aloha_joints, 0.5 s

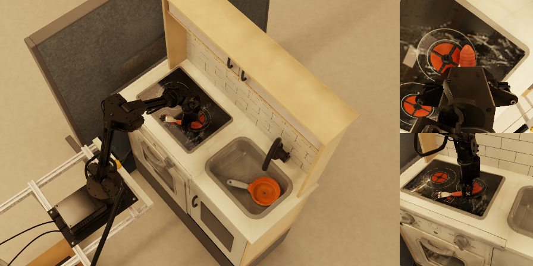R joints 5 19 18 2 52 58, 323 29 20, 0 -1 -100, -81 -58 0, 32. Camera -107 -574 1390, 28 36 -89, 79 -62 0
[0.092, 0.332, 0.313, 0.035, 0.900, 1.015, 0.58]

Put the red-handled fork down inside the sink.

[0.093, 0.343, 0.316, 0.037, 0.893, 1.015, 0.00]
